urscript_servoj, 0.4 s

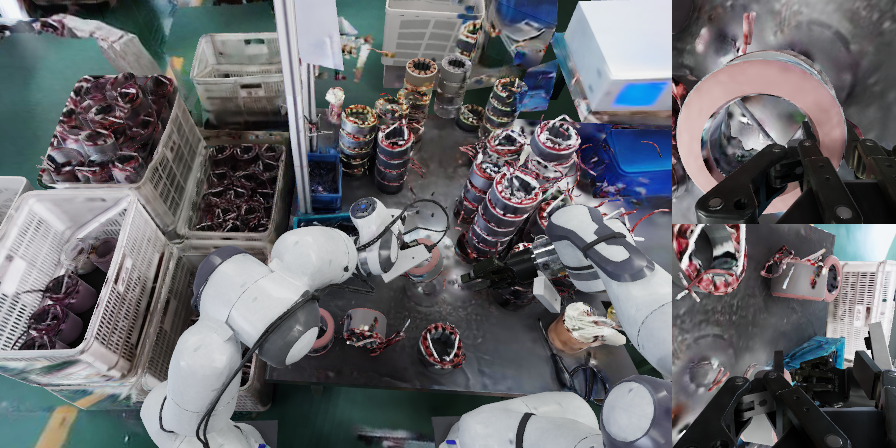R joints 10 -25 -37 -151 33 106 -38, 340 -293 257, 0 77 -64, 1 64 77, 59. L joints -40 24 -3 -116 -40 154 -30, 471 -171 114, 3 -44 -90, -33 84 -42, 24. Camera -99 47 1163, 57 -1 -82, -2 -100 -1
servoj([0.1728, -0.4382, -0.6392, -2.6350, 0.5711, 1.8498, -0.6710]) # right
rq_move(85) # right
servoj([-0.7028, 0.4246, -0.0448, -2.0248, -0.6922, 2.6895, -0.5171]) # left
rq_move(185) # left

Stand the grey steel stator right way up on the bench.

servoj([0.1756, -0.4795, -0.6358, -2.6078, 0.5681, 1.8060, -0.6197]) # right
rq_move(72) # right
servoj([-0.4576, 0.2493, -0.2736, -2.1957, -1.2685, 2.7207, 0.1289]) # left
rq_move(255) # left
